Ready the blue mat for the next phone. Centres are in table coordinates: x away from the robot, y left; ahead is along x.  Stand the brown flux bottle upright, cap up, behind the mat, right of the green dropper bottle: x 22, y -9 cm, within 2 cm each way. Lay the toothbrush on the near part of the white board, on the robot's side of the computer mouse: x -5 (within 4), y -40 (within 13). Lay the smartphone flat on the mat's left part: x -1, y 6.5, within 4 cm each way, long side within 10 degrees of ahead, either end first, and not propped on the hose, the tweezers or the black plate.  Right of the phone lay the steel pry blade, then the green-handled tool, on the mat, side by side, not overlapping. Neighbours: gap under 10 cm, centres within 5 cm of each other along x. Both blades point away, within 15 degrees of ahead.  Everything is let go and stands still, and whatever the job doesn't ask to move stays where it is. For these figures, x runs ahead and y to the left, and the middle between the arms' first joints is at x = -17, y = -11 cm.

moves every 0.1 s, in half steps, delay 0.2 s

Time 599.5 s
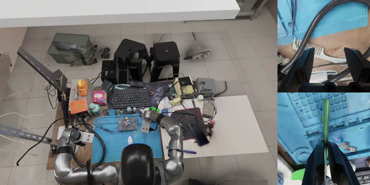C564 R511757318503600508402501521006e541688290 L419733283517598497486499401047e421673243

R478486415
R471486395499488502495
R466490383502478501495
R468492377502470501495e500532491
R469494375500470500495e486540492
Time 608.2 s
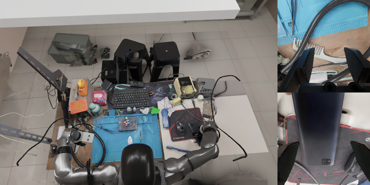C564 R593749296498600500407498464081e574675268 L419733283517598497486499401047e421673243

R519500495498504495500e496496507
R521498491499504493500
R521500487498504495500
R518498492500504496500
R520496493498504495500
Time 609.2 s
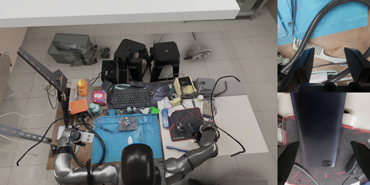C564 R593750297498600500406498465081e574676269 L419733283517598497486499401047e421673243

R517498494500504496500
R517498494498504495500
R521496491499504493500
R520496493499504493500
R518496492498504495500
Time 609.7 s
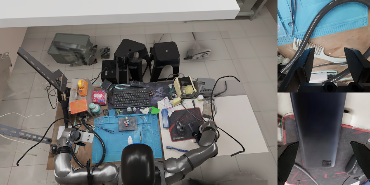C564 R593750297498600500407498464081e574676269 L419733283517598497486499401047e421673243

R519496495498504495500
R519496495500504496500
R517496494500504496500
R517496494500504496500
R518496492498504495500
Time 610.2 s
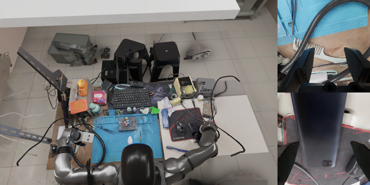C564 R593750297498600500407498464081e574676269 L419733283517598497486499401047e421673243

R519496495498504495500
R519496495498504495500
R519496495500504496500
R517498494500504496500
R517498494500504496500
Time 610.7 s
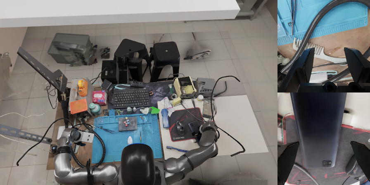C564 R593750297497600500407498465081e574676269 L419733283517598497486499401047e421673243

R521498491498504495500
R524498490498504495500
R528498490499506493500
R526500489498504495500
R526500489498504495500
R524500490498504495500
R523500492498504495500e494498510
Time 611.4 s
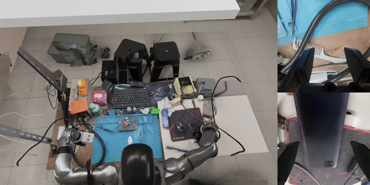C564 R594750296498600501406498465081e574676269 L419733283517598497486499401047e421673243

R524502490498504495500e493500512
R526502489498504495500
R529504484497504494500
R524504490498504495500
R523504492499504493500
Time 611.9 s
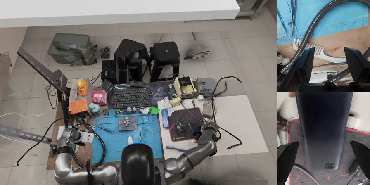C564 R595751296498600500406498465081e573677270 L419733283517598497486499401047e421673243

R520504493499504493500
R520504493499502493500
R520504493498502495500
R521504495498504495500
R521504495501504494500
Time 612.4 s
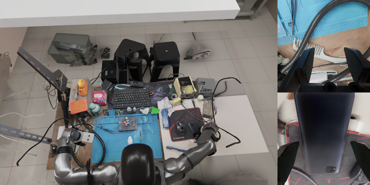C564 R595753296498600500406498465081e573678271 L419733283517598497486499401047e421673243

R521502495501504494500
R521502495501502494500
R523502492499504493500
R522504494499502493500
R521504495499502493500
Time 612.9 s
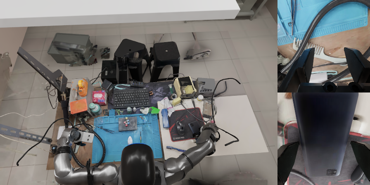C564 R595754296497600500406497465081e572680271 L419733283517598497486499401047e421673243

R521504495499502493500
R500500500500500500500
R500500500
R501498498
R506496497
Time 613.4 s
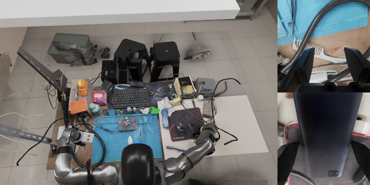C564 R596755296498600501406498465081e572681271 L419733283517598497486499401047e421673243

R507496495
R510498494
R513498493499502497460
R513498493500502496460
R513498493498502495460
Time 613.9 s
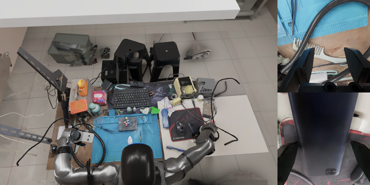C564 R594755297496600501406497465077e572680272 L419733283517598497486499401047e421673243

R515498494497502496460
R516498493497502496460
R515498494
R516498493
R516498493
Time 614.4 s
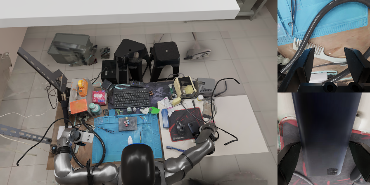C564 R594755297496600501406497465073e572680271 L419733283517598497486499401047e421673243

R516498493
R516498493
R516498493
R516498493
R516498493
R515498494
R516498493
R515498494
R515498494
R516498493
R515498494
R516498493
R516498493
R515498494
R515498494
R516498493
R515498494
R515498494
R516498493
R515498494
R515498494
R516498493
R517480486498504492490
R520464481496506486490
R515442476495504488490
R516432470494502490490
R492436468494504494490
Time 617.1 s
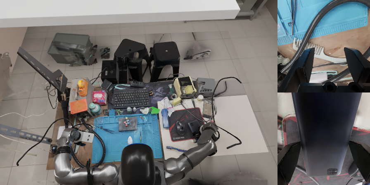C564 R594750297497600502406498466073e573676270 L419733283517598497486499401047e421673243

R465446469494504494490
R423472469493506496490
R397492471493506496490
R374504476494508499490
R369502480496508500490
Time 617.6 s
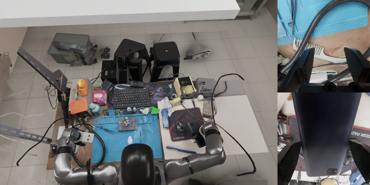C564 R586738293502600502405502468073e575664262 L419733283517598497486499401047e421673243

R367500481497510501490
R363500484498510503490
R360500484500510504490
R364500486501510503490
R365500484501512503490
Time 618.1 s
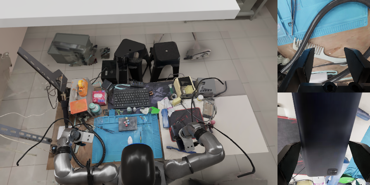C564 R558739288503600500404503473073e573664264 L419733283517598497486499401047e421673243

R367502484499514502490
R370506483499516502490
R373508482500516500490e433548572
R375510481502516501490e422560567
R370506487503516502490
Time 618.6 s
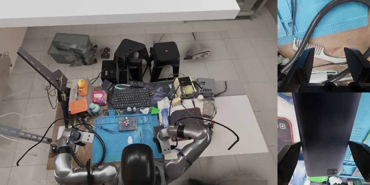C564 R528741285503600499403503478073e562667280 L419733283517598497486499401047e421673243

R370506492505514503490
R373512489503516502490
R378514490503516502490
R375514490502516501490
R375514490502516501490e390546480
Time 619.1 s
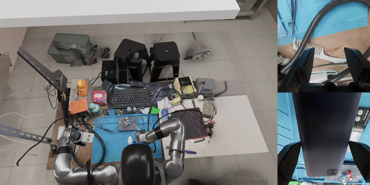C564 R499745278502600499401502483073e539680291 L419733283517598497486499401047e421673243

R372514491502516501490e391540465
R374512492502516501490
R376512493502514501490
R408526497501512503490
R436542504501510503490
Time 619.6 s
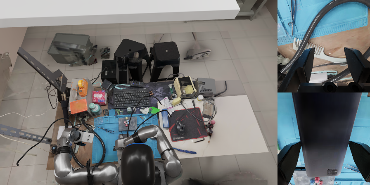C564 R471750273503600500401503490073e514689285 L419733283517598497486499401047e421673243

R470542509500508500490
R487534507
R497518505
R498508503
R497500498
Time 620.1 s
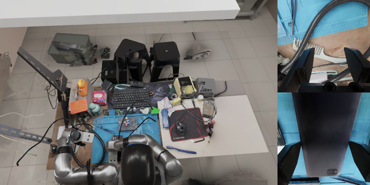C564 R461757273503600499400503496073e503694275 L419733283517598497486499401047e421673243

R497500496
R497500494
R497500494
R497498494
R496498495
R496498495
R497498496
R497498496
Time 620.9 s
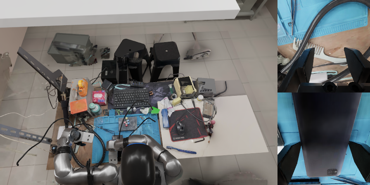C564 R461758273503600500400503496073e503694274 L419733283517598497486499401047e421673243

R496498495
R497498496
R497498498
R496498495
hold
hold
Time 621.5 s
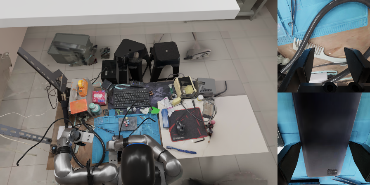C564 R461758273503600499400503496073e502694274 L419733283517598497486499401047e421673243

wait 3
R495500497
R494502499
R492504498
R494504499
R496502500
R498504499
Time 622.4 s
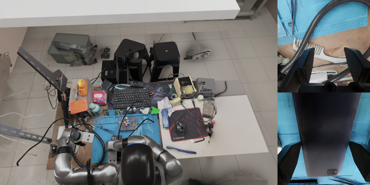C564 R460758273503600499400503496073e501694273 L419733283517598497486499401047e421673243

R500508500
R501510498
R501510498
R500500500
R500500500
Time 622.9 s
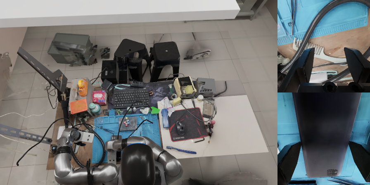C564 R459759273502600500400502496073e501695272 L419733283517598497486499401047e421673243

hold
hold
hold
hold
hold
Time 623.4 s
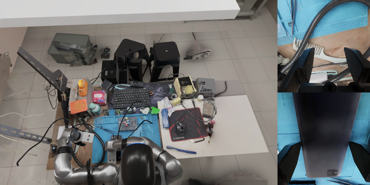C564 R459759273502600500400502496073e501695272 L419733283517598497486499401047e421673243

R501500498502500501514
R500500500502500501509
R500500500500500500507
R502502505
R503502504
hold
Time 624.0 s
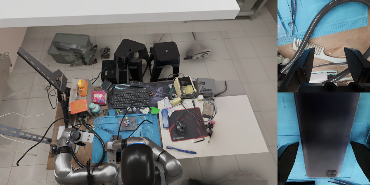C564 R459759273502600499400502495080e501694272 L419733283517598497486499401047e421673243

R503476502
R503450502502500501500
R533432507501508503500
R563428510498514503500
R595444514496520503500
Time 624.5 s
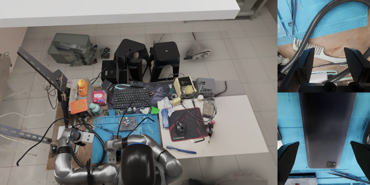C564 R460754274502600502400502495080e504692276 L419733283517598497486499401047e421673243

R609458510496522503500
R616470514496524503500
R618472515498524503500
R616472518498522503500
R615472520498522503500
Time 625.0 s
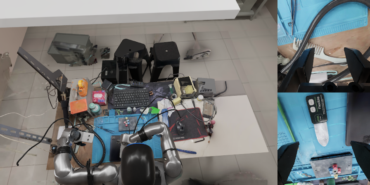C564 R483744281502600501401502514080e525685289 L419733283517598497486499401047e421673243

R615474520498522503500
R614474522498522503500
R608474519498520503500
R605474521498520503500
R587480516498516503500
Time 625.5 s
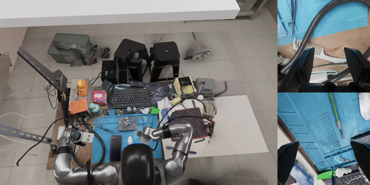C564 R512739288502600500406502535080e553679287 L419733283517598497486499401047e421673243

R572484515498512503500
R549488511499508502500
R538490510499506502500
R519496503
R510498503
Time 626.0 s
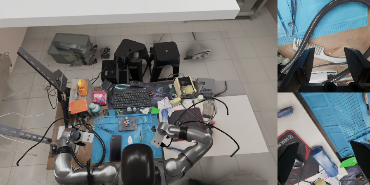C564 R530735292501600500411501546080e569672276 L419733283517598497486499401047e421673243

hold
hold
hold
hold
hold
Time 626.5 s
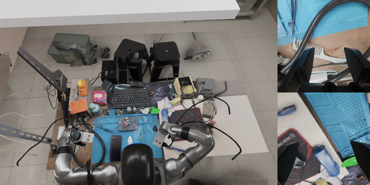C564 R531734293501600499411501545080e570671274 L419733283517598497486499401047e421673243

hold
hold
hold
hold
hold
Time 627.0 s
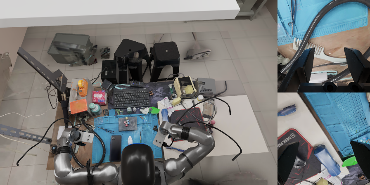C564 R531734293501600499411501546080e570671274 L419733283517598497486499401047e421673243

hold
hold
hold
hold
hold
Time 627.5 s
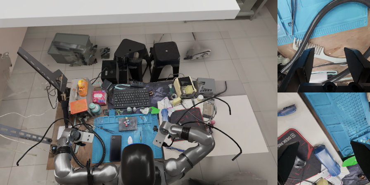C564 R531734293501600499411501546080e570671274 L419733283517598497486499401047e421673243

hold
hold
hold
hold
hold
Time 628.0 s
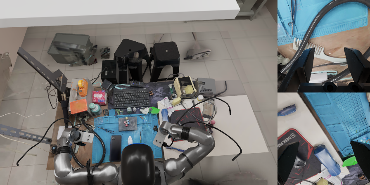C564 R531734293501600499411501546080e570671274 L419733283517598497486499401047e421673243

done
